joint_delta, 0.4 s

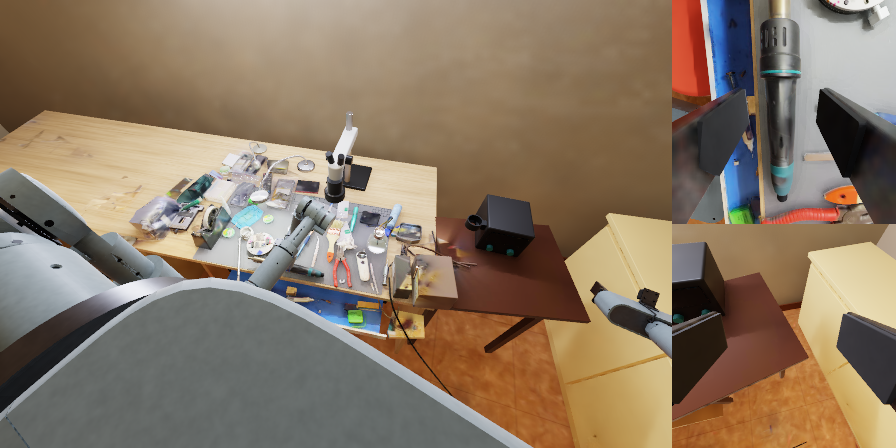R joints 115 -77 -88 -80 16 52 -7, 653 -398 223, 80 1 -61, 2 -100 2, 88. L joints -93 -105 92 -93 30 101 -107, 363 442 66, -8 25 -97, 95 32 1, 54. Base. Head 32 52. Camera 18 34 911, 52 33 -79, 53 -85 0

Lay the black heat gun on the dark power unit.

L513538531547457463444489 B500500500 E500500
